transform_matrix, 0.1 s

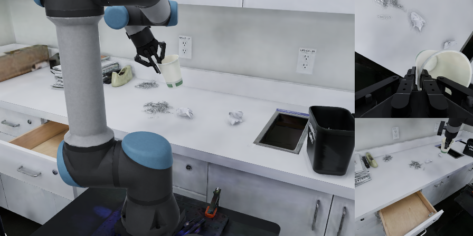R 464 210 258, 26 -37 -89, 51 -73 45, 7. Camera -629 -366 614, 83 38 -41, 42 -91 0
matrix: 0.818 0.514 0.258 0.464 0.575 -0.732 -0.366 0.210 0.001 0.448 -0.894 0.258; gripper: 0.007

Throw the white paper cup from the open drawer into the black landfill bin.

matrix: 0.751 0.590 0.294 0.461 0.660 -0.671 -0.337 0.128 -0.002 0.448 -0.894 0.270
